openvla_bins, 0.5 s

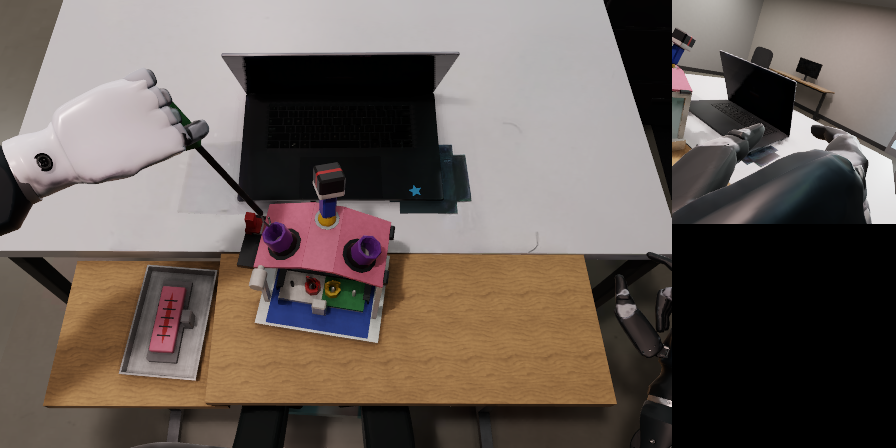R 377 59 705, -55 -77 33, 80 -60 -6, 40, tips 10 89 164, 11 149 178, -5 101 117, -19 108 113, -38 117 110. L -159 -97 581, 21 -23 95, 95 -20 -26, 19, tips 11 105 158, 11 151 161, 26 112 111, 34 109 111, 57 108 108. Camera 880, 0 -47 -88

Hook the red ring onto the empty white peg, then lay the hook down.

79 109 116 140 143 94 179 128 128 128 128 128 128 128 128 128 128 128 128 128 128 128 138 113 130 170 125 135 0 128 128 128 128 128 128 128 128 128 128 128 128 128 128 128
